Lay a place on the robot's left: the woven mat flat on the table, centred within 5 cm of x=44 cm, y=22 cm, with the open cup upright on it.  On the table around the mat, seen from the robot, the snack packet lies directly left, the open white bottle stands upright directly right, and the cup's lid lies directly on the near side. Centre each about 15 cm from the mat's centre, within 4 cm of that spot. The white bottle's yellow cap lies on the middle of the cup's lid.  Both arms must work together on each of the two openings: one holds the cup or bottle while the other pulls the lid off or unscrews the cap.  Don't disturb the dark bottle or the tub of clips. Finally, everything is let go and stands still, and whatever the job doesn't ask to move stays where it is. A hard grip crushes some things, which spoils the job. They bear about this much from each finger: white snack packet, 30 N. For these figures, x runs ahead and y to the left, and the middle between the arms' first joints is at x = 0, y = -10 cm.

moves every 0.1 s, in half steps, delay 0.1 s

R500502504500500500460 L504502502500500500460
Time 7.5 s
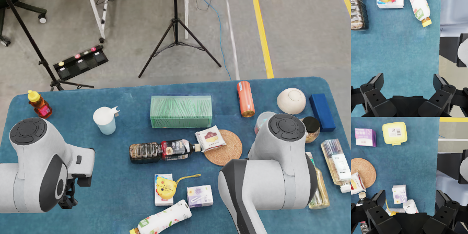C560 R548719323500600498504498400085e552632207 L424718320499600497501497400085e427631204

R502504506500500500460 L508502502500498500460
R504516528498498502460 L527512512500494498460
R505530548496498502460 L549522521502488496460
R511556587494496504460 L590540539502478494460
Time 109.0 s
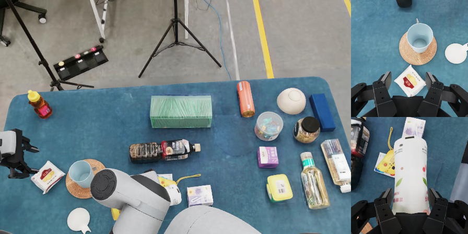C560 R472751319517598512534506406061e539625250 L379742349532593517516512402059e418625253

R465468550498520568490 L574458500499520512500
R459468550498520568490 L612434497497532520500
R451470547498520568490 L637412486496538528500
R447472543498516562490 L654398475494542532500
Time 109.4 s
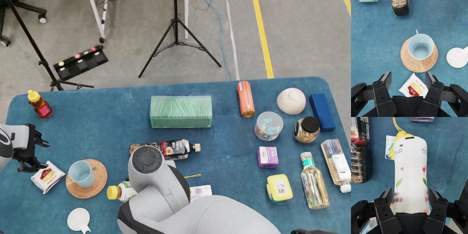C560 R466751329482598507518511402061e541625252 L390738353531594514504513401059e422625251

R454474529501512546490 L608422464494526526500
R450472529499510544490 L605424456494526528500
R451466523500508536490 L555456453495516522500
R442460533501508544490 L573450458493522524500
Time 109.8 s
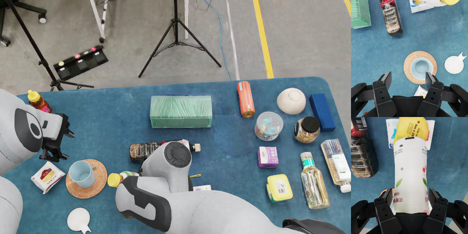C560 R463753334460591507506511401061e538626256 L411725355523597509484513402059e431624242

R446458531502508538490 L548466463493514520500
R437458540501510548490 L578448467493520524500
R427458550498512560490 L600432472494526528500
R418456557498514570490 L622414475494532532500
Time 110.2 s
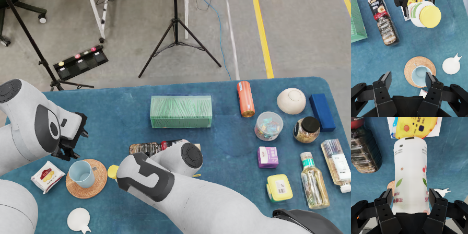C560 R459754339445583510496509401061e534628261 L423720353518598505470510405059e435624238

R420456567498516572490 L616414477496530532500
R424452572500516570490 L598422476496526530500
R432448564503512558490 L555446477497516524500
R439444552505510548490 L519466479497508520500
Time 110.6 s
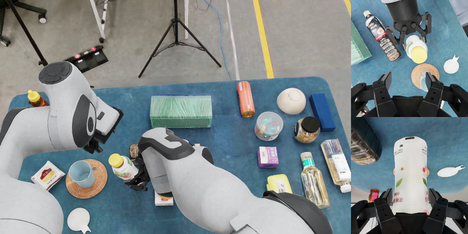C560 R452756346424563513484501401061e530631269 L444709353508600502452505412059e438625234

R448438535506504534490 L491482481497500516500
R453432521508502527490 L479492481497496514500
R459428512509500521490 L477494481497494512500
R463426508511498519490 L477496481497494512500
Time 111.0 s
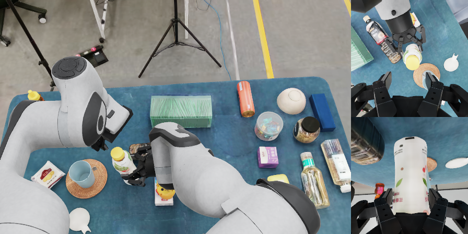C560 R449758351418555516480498402061e528634275 L447706353505600502448504414059e438625233

R466426506511498519490 L479496481497494512500
R466426506509498519490 L479496481497494512500
R474434504507498514490 L483494483498494508500
R486448499506498508490 L489492485500496506500
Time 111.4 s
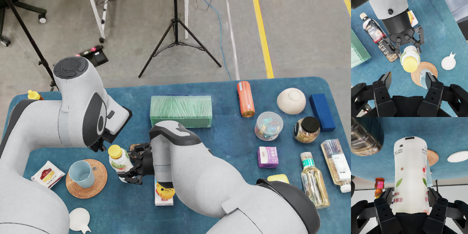C560 R446754352415550516480499402061e528634274 L446707352502600500449501414059e438625233

R496468494 L493492490
R501486490 L496494494
R505502488 L498500496
R507512488 L498504496
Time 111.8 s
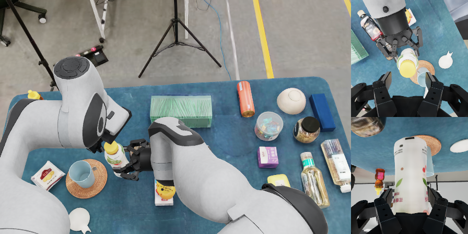C560 R444747353413547517481501402061e530632272 L445705351500600500451500413059e439625232

R506512492 L498508498
R504506498 L498508498
L500504500
R498498504
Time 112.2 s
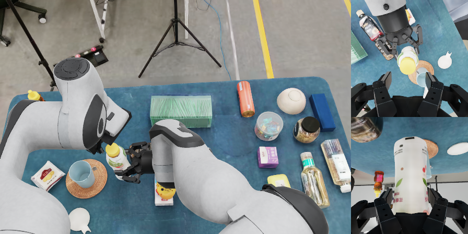C560 R445749351414548517481500402061e530632272 L445706350500600500451500413059e439625231

R496498504
R496498504 L500500504
R498498504 L500500504
R498498504 L500500504
R498498504
R498498504
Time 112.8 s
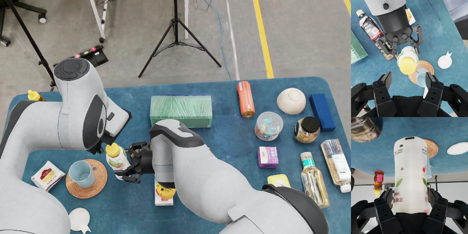C560 R445749351414548517481500402061e530632272 L445706350500600500451500413059e439625231

hold
hold
hold
hold
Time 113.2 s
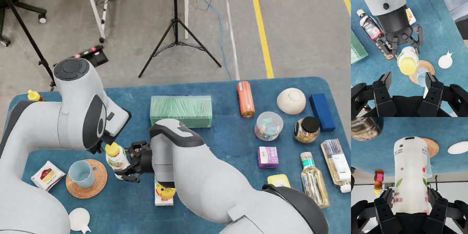C560 R445749352414547517481500402061e530632272 L445706350500600500451500413059e439625231

hold
R500506500
R500506500
R500516500
R500526500
R500544500 L502506500
R500560500 L502512500
R500574502 L502528500
R498582504 L504542500
R498578508 L506558500
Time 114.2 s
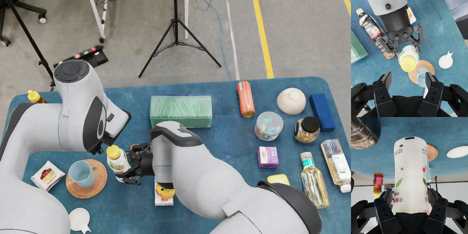C560 R445754350414548516481499402061e528634274 L444708350500600501451501413059e439625231

R497572512 L508568500
R497558514 L512574503
R499544514 L514576505
R499532514 L513568509
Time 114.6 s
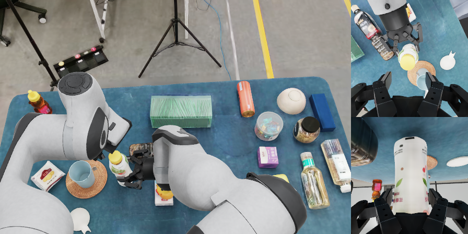C560 R445763350414548516481499402061e524637279 L443716349499600502451501413059e439625231

R499524512 L515560511
R499522510 L515544513
R499522510 L513530513
R502522508 L513518513
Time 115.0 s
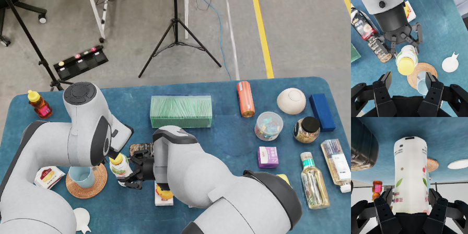C560 R445765351414548516481499402061e523639280 L444723349499600502451501413059e439625233

R502522508 L513512513
R502520508 L513510513
R502518508 L513510513
R500516508 L511510511
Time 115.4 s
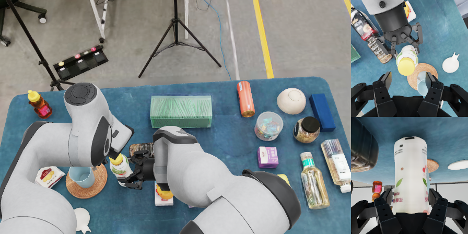C560 R445765351414548516481499402061e523639281 L444724349499600502450501413059e438625234

R500516508 L509506511
R500516508 L505502510
R500512504 L504498508
R500506502 L500496504
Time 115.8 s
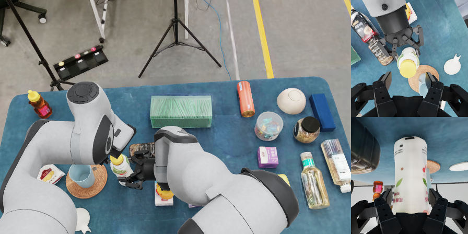C560 R445767351414548517481500402061e522640282 L445726350500600500450501413059e438624236

hold
L498498496
R498498496 L498498494
L498498494
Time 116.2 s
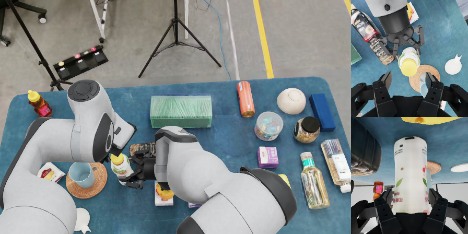C560 R445768352414547517481500402061e522641283 L445725351500600501451501413059e437624237

L498498494
L498498494
L498498494
L498498494
L498498496
